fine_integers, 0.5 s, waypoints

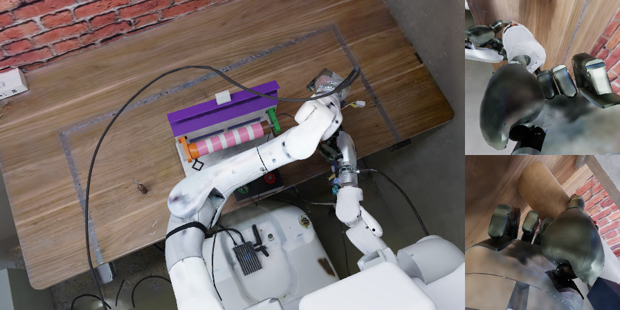R 439 -270 84, 90 41 -15, -41 91 1, 71, tips 36 -121 244, 36 -207 245, 32 -140 150, 53 -143 142, 67 -149 120. L 449 -272 257, 0 1 -100, 78 -63 -1, 9, tips -3 155 233, -4 176 232, 4 149 142, 22 153 132, 41 163 118. Camera 101 162 1357, 28 -12 -95, -39 -92 0
43902,-27024,8374,-3603,16944,3204,7053,3572,-12130,24408,3619,-20702,24478,3160,-14007,14981,5322,-14337,14235,6696,-14895,11956,44869,-27207,25660,-28293,-13503,-17,934,-280,15546,23298,-368,17579,23201,407,14938,14229,2206,15315,13210,4071,16253,11830

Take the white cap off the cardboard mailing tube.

43902,-27024,8374,-3601,16947,3209,2705,3570,-12108,24408,3616,-20713,24478,3158,-14010,14977,5322,-14337,14235,6695,-14895,11956,44811,-27319,27243,-28322,-13479,8,0,-278,15534,23300,-359,17544,23186,406,14940,14227,2207,15313,13213,4071,16253,11830
